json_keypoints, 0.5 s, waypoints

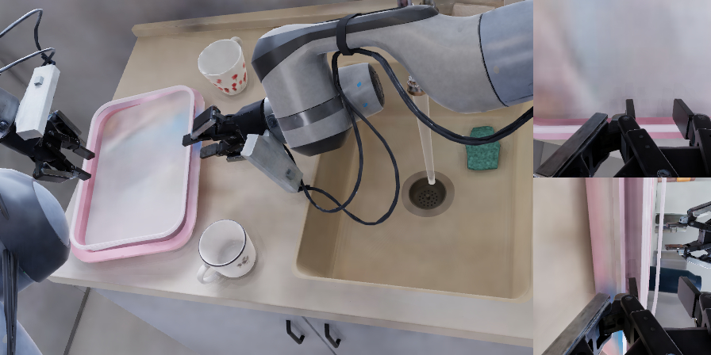R 644 264 82, 22 94 -27, 4 27 96, 44. L 681 483 88, -6 -31 -95, -99 17 1, 42. Camera 7 -13 856, 55 17 -81, -16 -94 -31
{"right": {"points": [617.8, 151.3, 114.1, 642.8, 255.1, 50.5, 645.5, 272.4, 112.6]}, "left": {"points": [688.8, 519.3, 201.6, 650.7, 487.9, 87.9, 712.2, 477.4, 87.3]}}

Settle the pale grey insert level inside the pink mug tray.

{"right": {"points": [616.3, 151.6, 114.5, 640.5, 255.3, 50.4, 643.8, 272.8, 112.7]}, "left": {"points": [688.1, 519.4, 201.6, 650.8, 487.9, 87.7, 712.2, 477.3, 87.5]}}
